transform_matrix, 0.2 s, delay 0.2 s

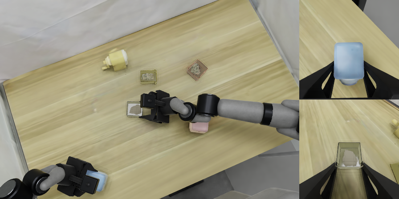R 381 79 22, 33 72 -61, 91 -42 0, 52. L 230 319 53, -34 -43 -84, -77 64 -1, 53. Camera 197 131 945, 22 -9 -97, -39 -92 0
right matrix: 0.256 0.907 0.334 0.381 0.551 -0.421 0.721 0.079 0.794 0.000 -0.608 0.022; gripper: 0.052
left matrix: -0.541 -0.767 -0.345 0.230 -0.639 0.641 -0.425 0.319 0.547 -0.010 -0.837 0.053; gripper: 0.053

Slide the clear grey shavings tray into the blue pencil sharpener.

right matrix: 0.258 0.903 0.342 0.358 0.548 -0.429 0.718 0.100 0.795 0.002 -0.606 0.040; gripper: 0.047
left matrix: -0.476 -0.827 -0.300 0.241 -0.690 0.562 -0.455 0.321 0.545 -0.010 -0.838 0.075; gripper: 0.048
